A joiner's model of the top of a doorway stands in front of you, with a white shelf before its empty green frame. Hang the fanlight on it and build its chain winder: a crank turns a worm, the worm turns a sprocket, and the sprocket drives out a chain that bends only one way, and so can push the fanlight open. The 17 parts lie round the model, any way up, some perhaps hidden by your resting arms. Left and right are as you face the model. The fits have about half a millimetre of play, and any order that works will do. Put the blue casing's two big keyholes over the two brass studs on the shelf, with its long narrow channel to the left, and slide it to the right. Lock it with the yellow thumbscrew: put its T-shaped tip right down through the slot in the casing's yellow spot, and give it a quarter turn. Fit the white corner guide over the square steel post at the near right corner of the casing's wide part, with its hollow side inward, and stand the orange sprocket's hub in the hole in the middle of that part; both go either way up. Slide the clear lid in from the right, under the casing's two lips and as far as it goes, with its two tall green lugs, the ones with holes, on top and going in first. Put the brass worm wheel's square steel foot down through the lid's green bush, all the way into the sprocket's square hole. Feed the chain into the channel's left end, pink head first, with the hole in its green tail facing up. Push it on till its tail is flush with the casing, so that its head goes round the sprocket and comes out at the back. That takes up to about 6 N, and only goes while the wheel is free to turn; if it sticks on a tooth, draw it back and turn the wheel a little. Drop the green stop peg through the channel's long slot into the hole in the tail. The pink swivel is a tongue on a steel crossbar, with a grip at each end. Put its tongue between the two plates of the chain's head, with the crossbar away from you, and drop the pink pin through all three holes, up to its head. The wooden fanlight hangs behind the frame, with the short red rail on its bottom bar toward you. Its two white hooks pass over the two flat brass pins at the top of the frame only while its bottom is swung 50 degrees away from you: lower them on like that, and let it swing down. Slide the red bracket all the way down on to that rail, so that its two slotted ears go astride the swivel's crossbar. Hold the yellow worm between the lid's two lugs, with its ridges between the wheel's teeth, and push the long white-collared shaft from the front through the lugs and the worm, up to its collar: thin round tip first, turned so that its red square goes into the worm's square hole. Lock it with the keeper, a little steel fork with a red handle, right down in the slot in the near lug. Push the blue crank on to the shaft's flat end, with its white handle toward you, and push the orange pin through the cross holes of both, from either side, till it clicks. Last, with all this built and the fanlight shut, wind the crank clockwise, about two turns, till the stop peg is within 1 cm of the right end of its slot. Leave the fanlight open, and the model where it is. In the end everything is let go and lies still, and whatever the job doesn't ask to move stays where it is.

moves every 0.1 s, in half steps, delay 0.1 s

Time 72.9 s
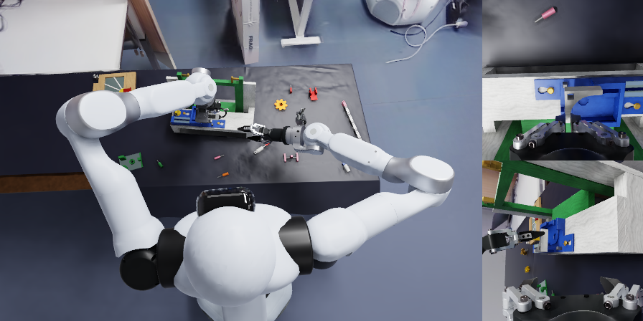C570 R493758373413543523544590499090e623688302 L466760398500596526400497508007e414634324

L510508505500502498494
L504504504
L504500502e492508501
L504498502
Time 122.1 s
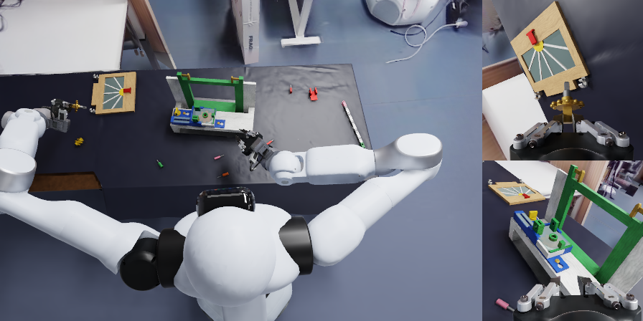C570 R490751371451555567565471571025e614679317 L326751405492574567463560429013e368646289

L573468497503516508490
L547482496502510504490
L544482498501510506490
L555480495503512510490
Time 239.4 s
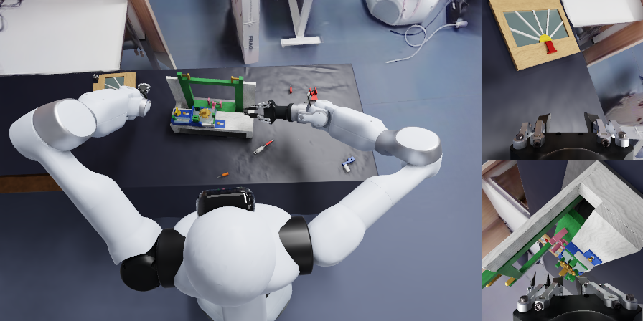C570 R496750394407532521507568427019e613677318 L398752414489577563532443576051e405623311

L448522521500530524500
L450526517498530522500
L450524521498528524500
L452528522498528524500
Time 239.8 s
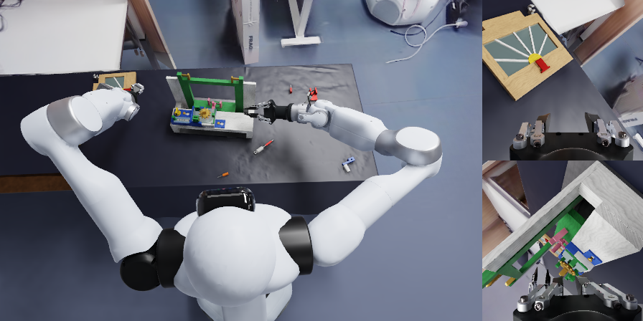C570 R496750394407532521507568427019e613677318 L385757418490576565560453565051e407628317

L456530522500530524500
L452532522500530524500e546540548
L456534522498530524500e557546553
L454536522497528528500
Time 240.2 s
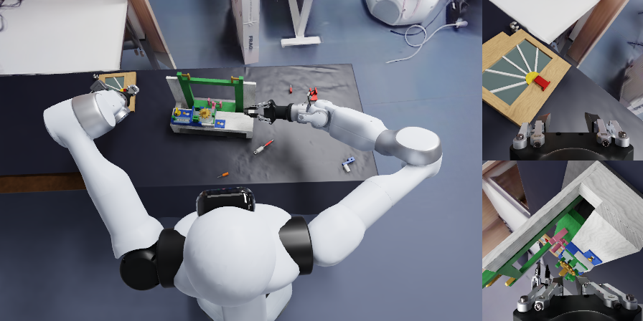C570 R496750394407532521507568427019e613677318 L378761423492574567577462551051e411635323

L452538520498528526500
L460540522500530524500e530568541
L459538526500530524500e538576544
L464542521498528526500
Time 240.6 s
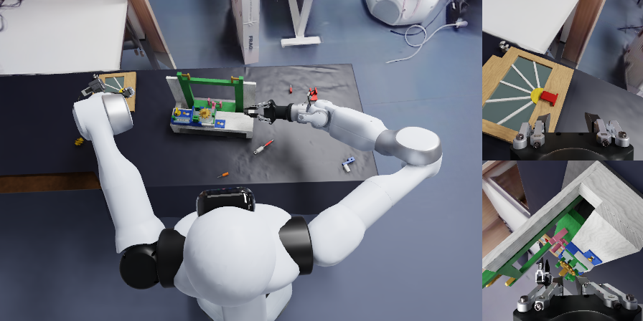C570 R496750394407532521507568427019e613677318 L368769428493573568593479531051e417648332

L468534519500522522500
L478530516501518516500e522560522
L491520509499512510500e528544519
L491518505497510510500
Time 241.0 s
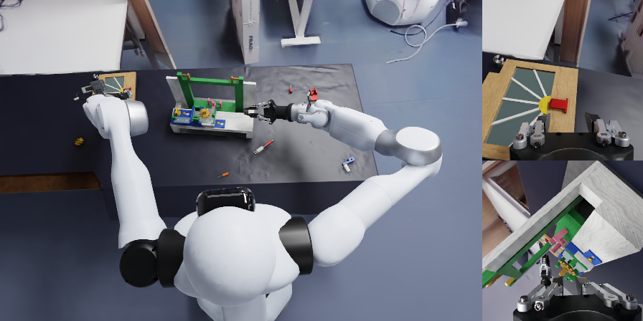C570 R496750394407532521507568427019e613677318 L363774431493572569597490521051e421658337

L491516507499510508500
L491516507499510508500e519542512
L491516505499508506500e527546513
L494518503497510508500
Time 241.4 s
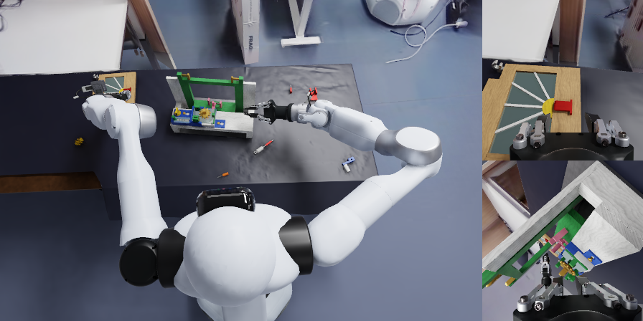C570 R496750394407532521507568427019e613677318 L361776433493572569599495515051e424665338

L492516503499508508500
L493514505499508508500e514538505
L496512502500506504500e520536506
L500512498
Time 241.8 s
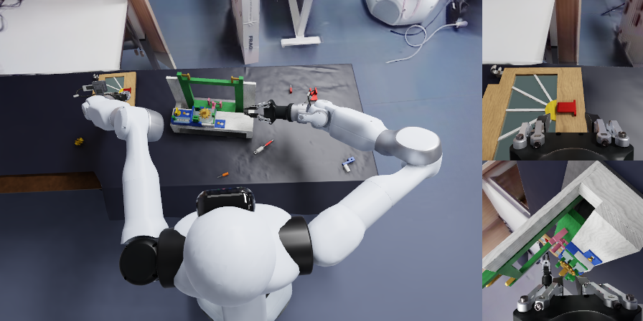C570 R496750394407532521507568427019e613677318 L360778435494571570600500509051e426671340

L500506496
L504504500
L504504500
L504504498
L502502498
hold
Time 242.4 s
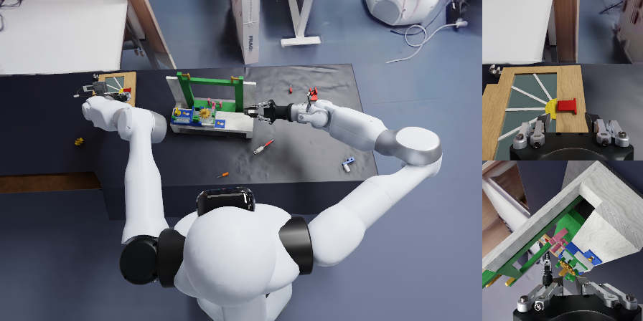C570 R496750394407532521507568427019e613677318 L359779434494571570600500509051e427674340

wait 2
L499514512
L498526524
L497528528
L500516520
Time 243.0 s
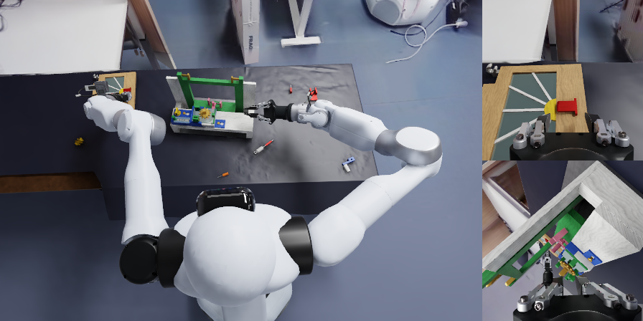C570 R496750394407532521507568427019e613677318 L359782437494572569600500509051e426677340

L501510516e500528500
L499510516e500530500
L499514512
L499510514
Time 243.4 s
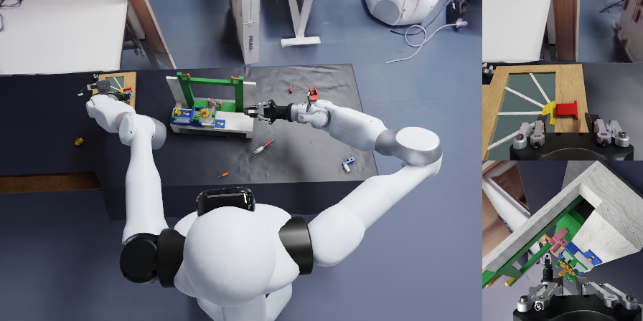C570 R496750394407532521507568427019e613677318 L359785440494572570600500509051e425682340

L495506508
L497506508
L497508510
L497508510
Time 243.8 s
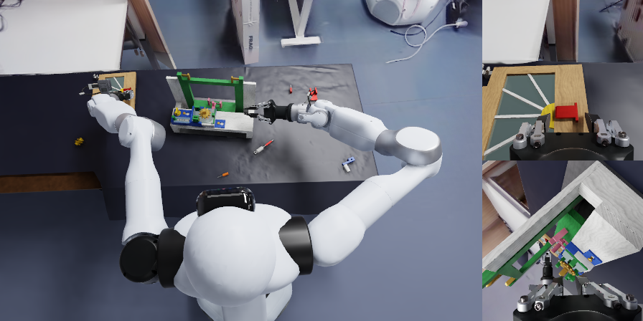C570 R496750394407532521507568427019e613677318 L359787442494572570600500508051e423685339

L499504506
hold
hold
hold
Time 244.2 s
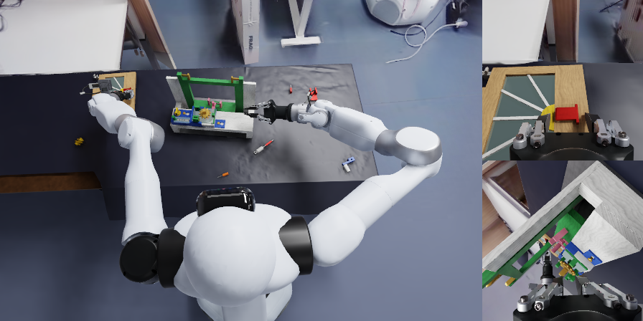C570 R496750394407532521507568427019e613677318 L359787443494572570600500508051e422686339

L498500500502498498460
L498500500502498498460
L498500498500500500460
L500500498500500500467
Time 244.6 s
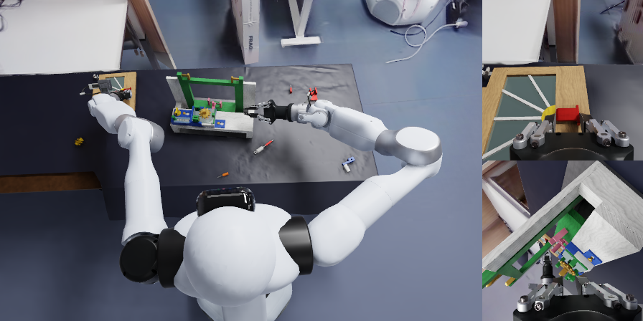C570 R496750394407532521507568427019e613677318 L359787443494571570600500509034e422686339

L500500498500500500467
L500500498500500500467
L500484500
L500468500
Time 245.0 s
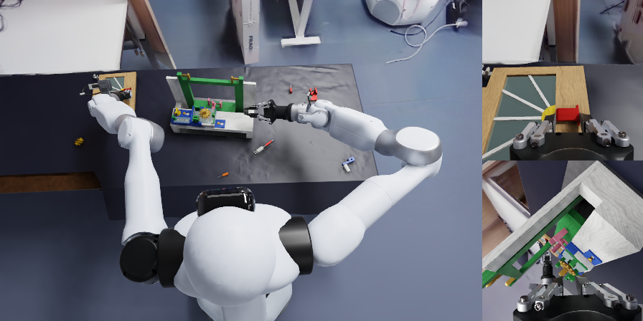C570 R496750394407532521507568427019e613677318 L359787442494571570600499509034e423685339

L500446504
L499430510
L499448512
L497476508
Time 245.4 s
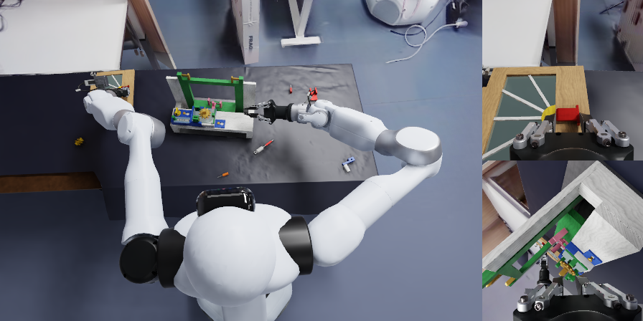C570 R496750394407532521507568427019e613677318 L359779442494572570600499509034e425680340

L500492504
L501492506
L501492506
L501492506
L501492506
L499492506
L500494504
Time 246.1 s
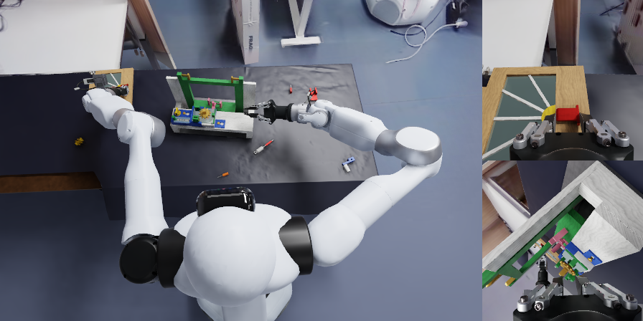C570 R496750394407532521507568427019e613677318 L359778442494571570600499509034e425679340

L500496504
hold
hold
hold
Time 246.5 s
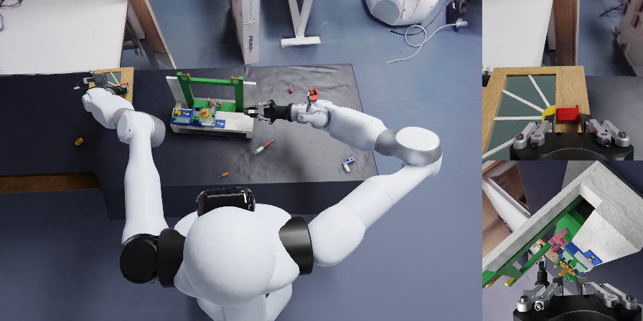C570 R496750394407532521507568427019e614676318 L359778443494571570600499509034e426678340

hold
R502470496496502502500 L507486485501492492490
R503440492493504505500 L517474467501484486490
R499422492493504509500 L526468460502480482490
R497452492495502506500e519508474 L519482474501488488490
R499452492495502506500e521514470 L517484471501488488490
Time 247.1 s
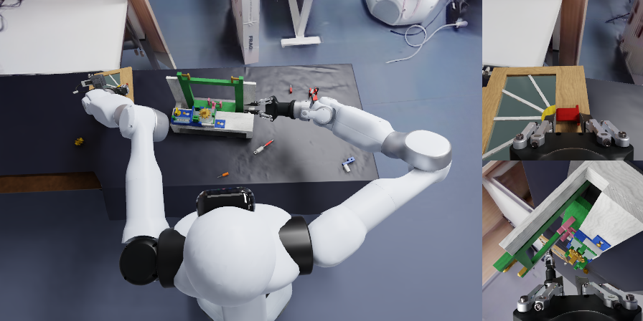C570 R496739393407530522503565424019e617674313 L362772438493571570598491518034e430670340

R499438488493504509500 L521478464501482486490
R499422488493504511500 L530470461502480482490
R497450490495500508500 L520482474501488488490e493442487
R499450490495502508500 L519486472501488488490e481438484
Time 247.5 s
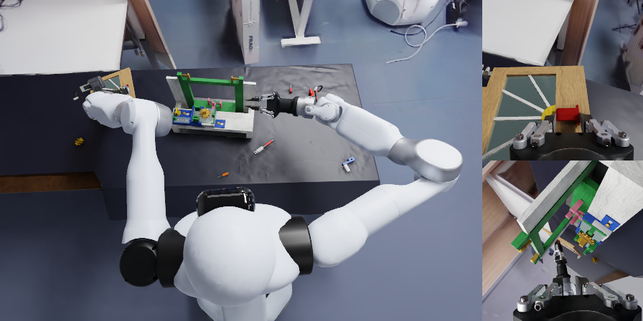C570 R497728391406525523497561421019e620675307 L365768432492571570594483528034e434660339

R501440484491504509500e519510468 L525478468504484482490
R501424484491504511500e520512462 L534474463502482480490
R499450488493502509500 L522486474501488488490e484448480
R499452484491502509500 L524486474501490488490e472444475
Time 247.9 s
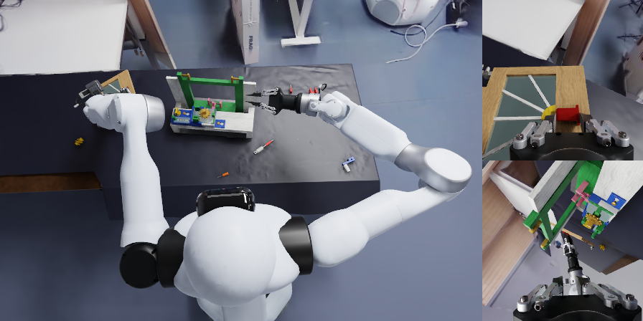C570 R497716389405521524491556417019e623675302 L369763425491570571589473538034e432649336

R502442478487504513500 L529480469504484482490
R502424476488506517500 L536474463502482480490
R500456482493502509500 L524488474501490488490e471454471
R500460474489502513507 L531484471501488484490e457446462
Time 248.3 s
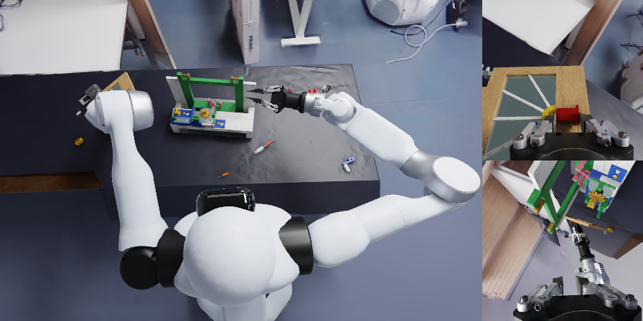C570 R498705386404514525484547413019e626675296 L373759419491570571581465546034e429638330

R505448466480504522507 L542474460504478474490
R505458472486502517505 L539478469502486480490
R503476470484502517500 L539482465502486480490e460452454
R505480462478504522500 L542478454502478476490e443444439
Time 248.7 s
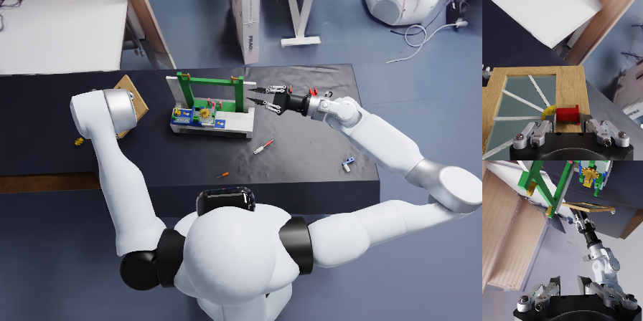C570 R499697381404505527477535409026e628676290 L379755413491570571571454554034e424628323

R503492470485502515500 L541482468502486480490
R501506470484500517500 L547482472504486478490
R505514464478502524500 L548478458503478472490e457462444
R504520474485502515500 L539486467502488482490e454474452
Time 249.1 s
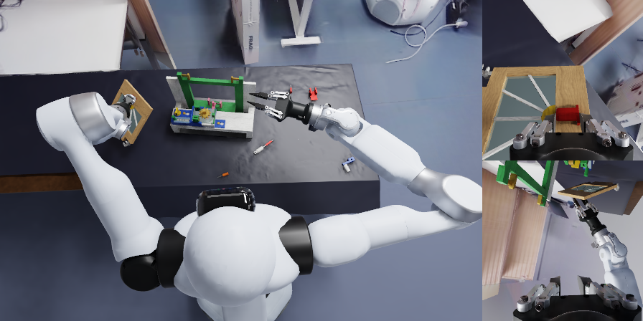C570 R501695375404495529471519406026e629677285 L385751405491570571554444562034e416620314

R502532474484500517500 L543482474504488480490
R505546468478500524500 L552480463502482474490
R505574466474498524500 L558478457503482472490
R503572472478496522500 L554482463502482474490e468480451
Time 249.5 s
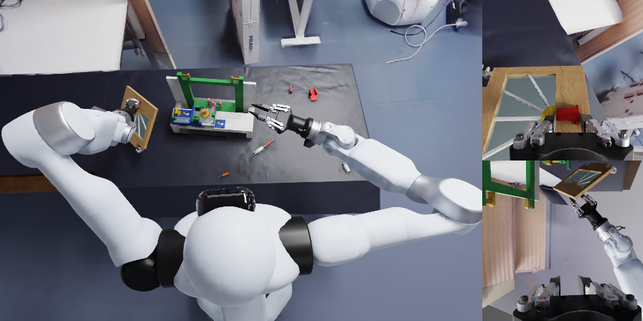C570 R502702369406484531469502405026e630679283 L393747398493570571537435567034e409614304

R504564482482498516500e494530524 L543488470500486478490e471488461
R503538492491500507500e497526506 L551484469500486474490
R500510500 L556480463503482470490
L564482460503480468490
